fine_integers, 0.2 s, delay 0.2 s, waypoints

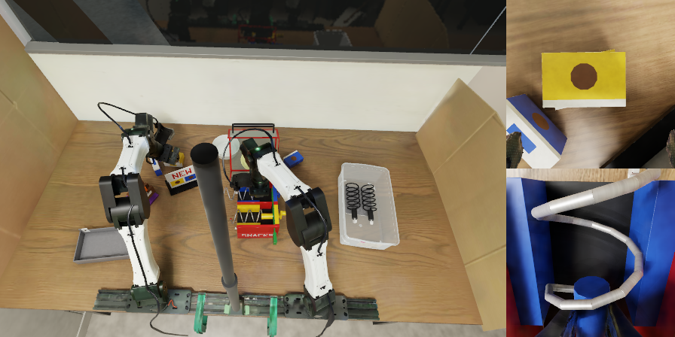R 364 -53 100, 0 2 -100, 100 6 1, 20. L 509 310 103, 38 -11 -92, -24 -97 2, 92. Camera -112 -36 1008, 54 0 -84, 3 -100 2
36356,-5331,9958,-21460,-22754,-317,1988,50902,30995,10348,29936,-3663,6057,9182

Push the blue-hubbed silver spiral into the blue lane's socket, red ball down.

36099,-6513,9659,-21705,-22660,-62,0,50918,30988,10373,29896,-3485,6084,9275
